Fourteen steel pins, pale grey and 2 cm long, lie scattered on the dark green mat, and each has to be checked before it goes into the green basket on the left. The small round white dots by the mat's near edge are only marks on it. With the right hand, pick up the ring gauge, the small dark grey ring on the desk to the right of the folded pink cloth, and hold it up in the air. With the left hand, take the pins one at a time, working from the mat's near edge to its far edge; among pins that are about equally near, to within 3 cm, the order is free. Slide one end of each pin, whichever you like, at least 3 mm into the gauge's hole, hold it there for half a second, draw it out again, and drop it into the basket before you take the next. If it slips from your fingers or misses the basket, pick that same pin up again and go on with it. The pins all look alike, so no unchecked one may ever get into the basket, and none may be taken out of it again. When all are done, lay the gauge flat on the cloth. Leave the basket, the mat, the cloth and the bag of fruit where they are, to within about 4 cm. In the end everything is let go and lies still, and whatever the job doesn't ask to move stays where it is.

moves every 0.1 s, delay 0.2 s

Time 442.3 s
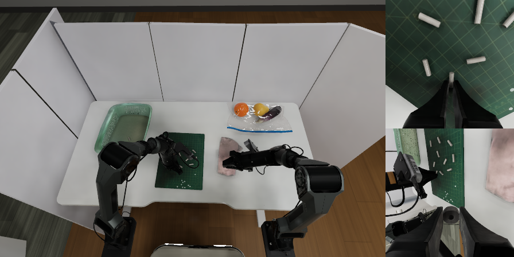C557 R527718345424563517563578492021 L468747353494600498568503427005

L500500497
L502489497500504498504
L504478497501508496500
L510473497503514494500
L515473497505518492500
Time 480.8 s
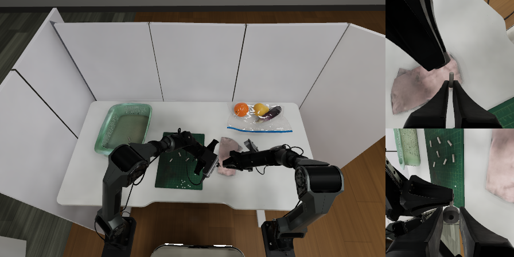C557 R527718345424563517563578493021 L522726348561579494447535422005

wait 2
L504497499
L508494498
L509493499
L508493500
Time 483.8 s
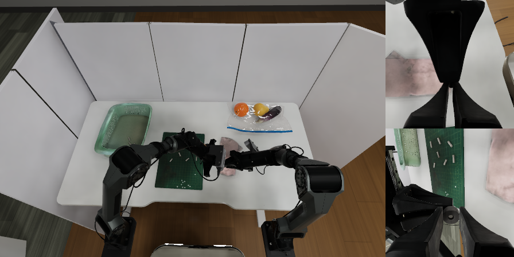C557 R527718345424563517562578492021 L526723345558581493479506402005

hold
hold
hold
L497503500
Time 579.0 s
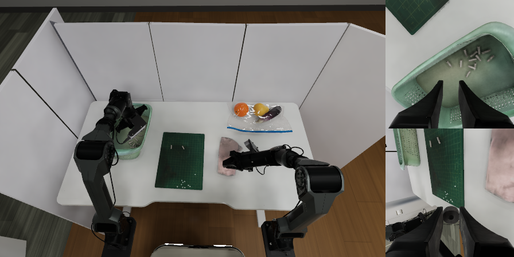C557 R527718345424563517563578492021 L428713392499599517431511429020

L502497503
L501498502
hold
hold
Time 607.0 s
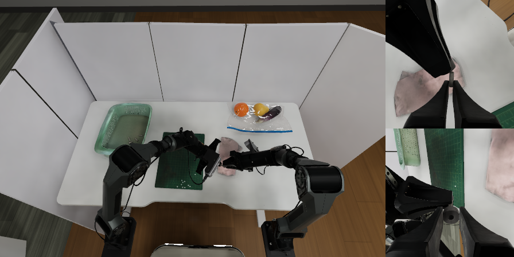C557 R527718345424563517563578492021 L524724347561579494447535422005

L505497500
L505497499
L505496500
L505496501
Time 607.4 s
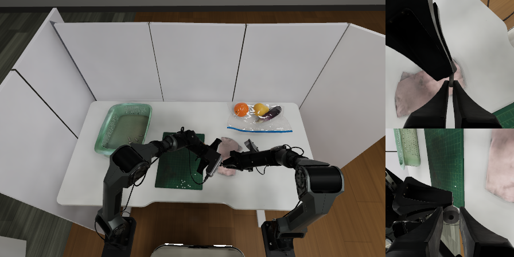C557 R527718345424563517563578492021 L525724347560580494447534423005

L505496501
L504497501
L503497502
L503497503
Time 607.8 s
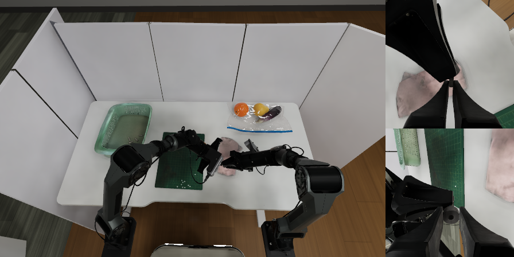C557 R527718345424563517563578492021 L525723348560580494447534423005

L503498503498497500500
L502498503496494500500
L501498502492488500500
L501498500489484500500
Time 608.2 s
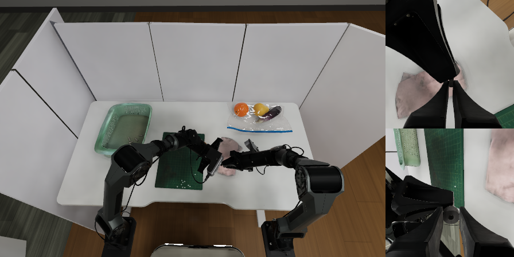C557 R527718345424563517563578492021 L526723348559580493447532421005

L500498498486481501500
L500498497485479501500
L500498495484478501500
L500498494484478501500
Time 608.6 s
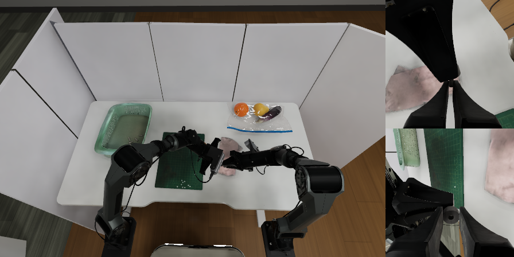C557 R527718345424563518563577492021 L526723347559581492459521411005

L500498496489484501500
L500498497494491500500
L500498499498496500500
hold
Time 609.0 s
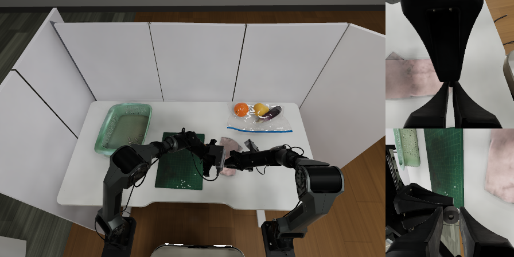C557 R527718345424563518563577492021 L526723345558581492477507403005

hold
hold
hold
hold
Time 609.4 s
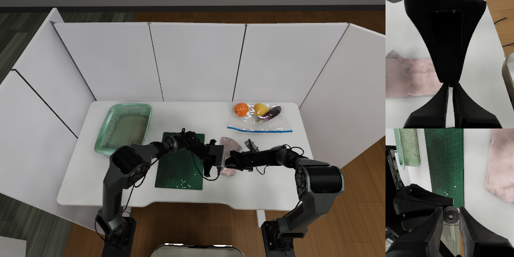C557 R527718345424563517563578492021 L526723345558581492479505402005

hold
hold
hold
L497503501
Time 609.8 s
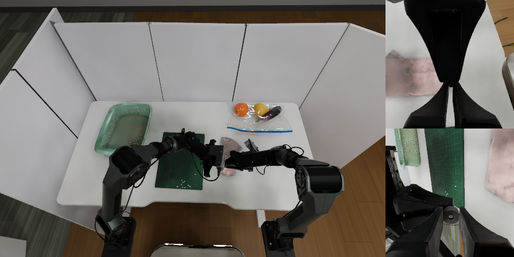C557 R527718345424563517562578492021 L526723345558581493480506402005

L493506501
L482511504500500501500
L471515507501500503500
L462511509501501505500
L458504513502500507500
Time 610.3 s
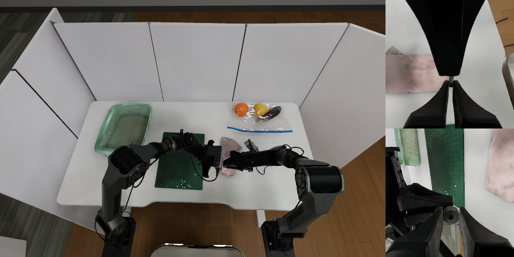C557 R527718345424563517562578492021 L523725345558581493481505402005

L456498515502500508500
L455497514502500509500
L454498512501500510500
L454498511501500510500
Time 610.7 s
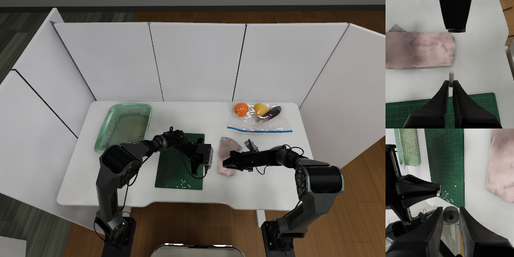C557 R527718345424563517562578492021 L510725349553585495482506402005

L453498511500500511500
L453498511500500510500
L452499511500500510500
L452498512500500510500
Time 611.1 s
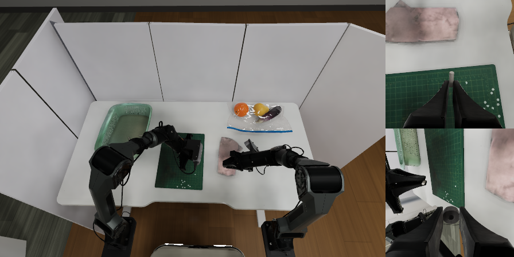C557 R527718345424563517563578492021 L497724353545589497482506402005

L452498512500500511500
L453498511500500511500
L453497513501500510500
L454495515502499510500
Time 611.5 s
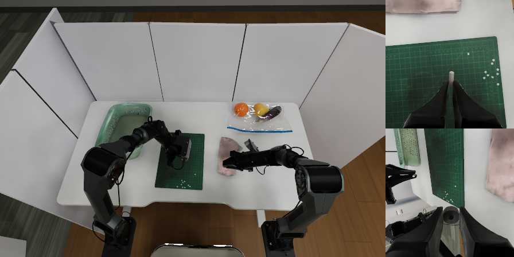C557 R527718345424563517563578492021 L482723357535594498482505402005

L454494515502500510500
L453494515502500510500
L453495515501500510500
L453495514501500510500
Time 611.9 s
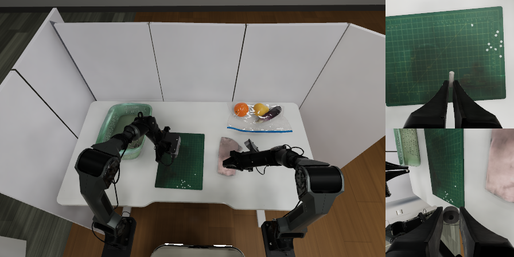C557 R527718345424563517563578492021 L468721361526597500482505402005

L453495514502500510500
L453496514502501510500
L452497514502501510500
L452497514501501510500
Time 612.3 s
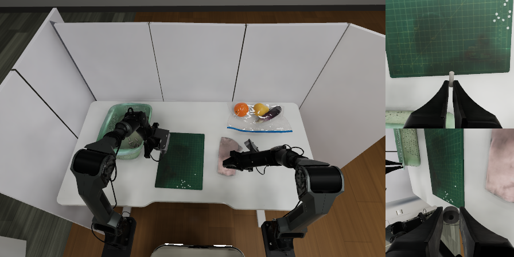C557 R527718345424563517563578492021 L454720366517599502484505401005

L451498514501501511500
L452499513500500511500
L452502513500500511500
L451504512499500511500
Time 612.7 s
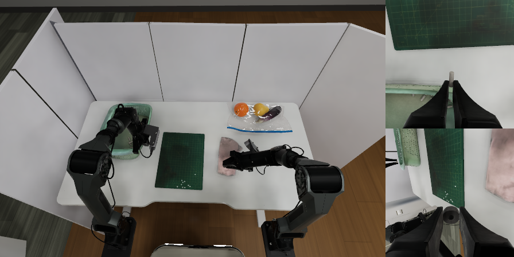C557 R527718345424563517563578492021 L440718371507600505485506401005

L451504512499501508500
L451503512499501506500
L458503510499502503500
L465503508498502502500
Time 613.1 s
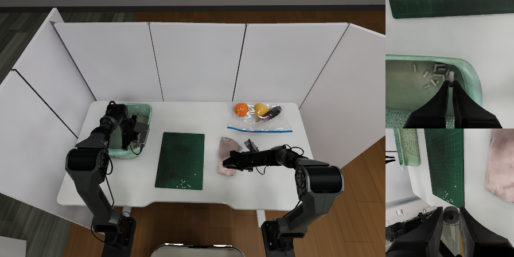C557 R527718345424563517563578492021 L424718376498600507485507401005

L477503504498502502500
L487504501498502502500
L494498490498501501516
L495492481498501501516
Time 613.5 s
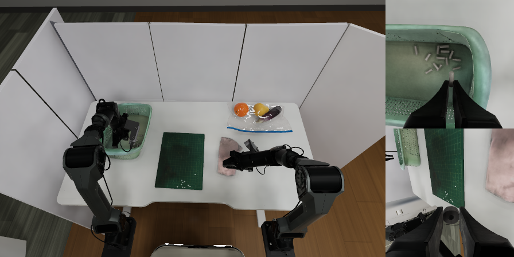C557 R527718345424563517563578492021 L417718378497600507485507401005

L497482467499501501509
L498476458
L497483468
L496493482
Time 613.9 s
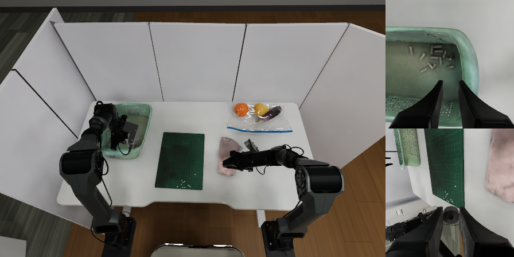C557 R527718345424563517563578492021 L417714372497600508485507401019

L496500493
L495502496
L495502497
L496501497
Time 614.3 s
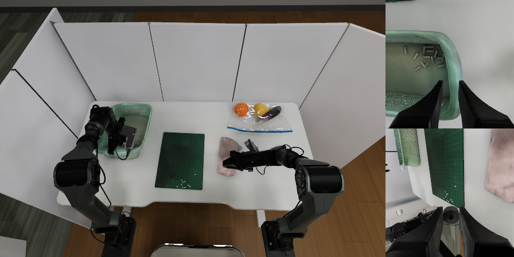C557 R527718345424563517563578492021 L417710366497600508484508402019

L497501498
L498501499
hold
hold
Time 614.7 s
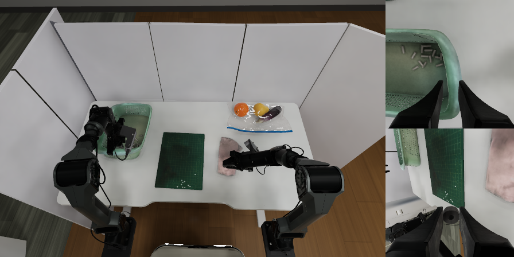C557 R527718345424563517563578492021 L417711365497600507484506402019

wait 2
R503505508498502492490
R505509516495504485490
R508512522494505479490
R509513523493506476490
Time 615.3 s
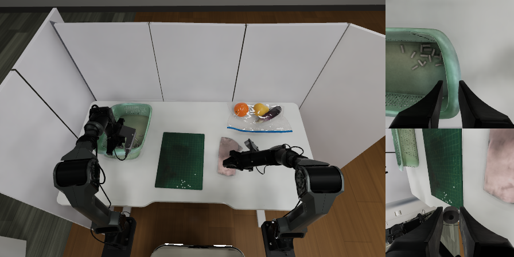C557 R527719346427566517565575491021 L416711365496600507484506402019

R510514523493506475490
R510515523493507475490
R511515524494507475490
R511514524494507475490
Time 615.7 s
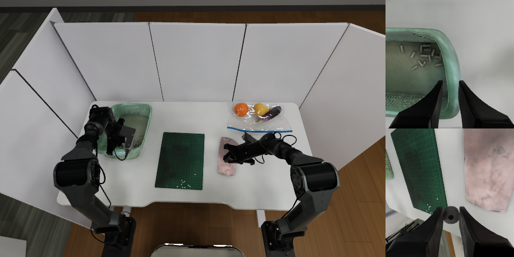C557 R530723354450586514583552481021 L416711365496600507484506402019

R511513525494507475490
R511512525494507475490
R511514521494507475490
R511516520494506475490
